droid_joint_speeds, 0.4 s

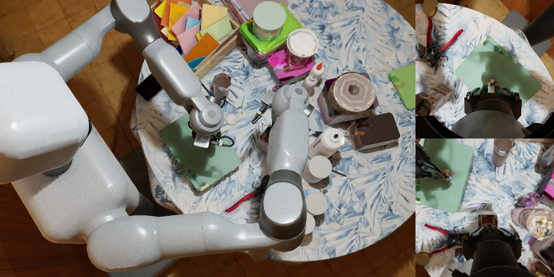R joints 37 59 -92 76 27 -25 -63, 552 -160 134, 1 0 -100, 96 26 1, 9. L joints -19 -76 77 -98 3 36 70, 355 -43 100, 0 -1 -100, -66 75 -1, 19. Camera 150 -333 1393, 16 22 -96, 81 -59 0

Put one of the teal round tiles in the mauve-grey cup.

[-0.27, 0.07, -0.02, -0.18, -0.03, 0.11, 0.19, 0.95, 0.14, -0.04, 0.03, 0.04, 0.02, 0.18, -0.10, 0.78]
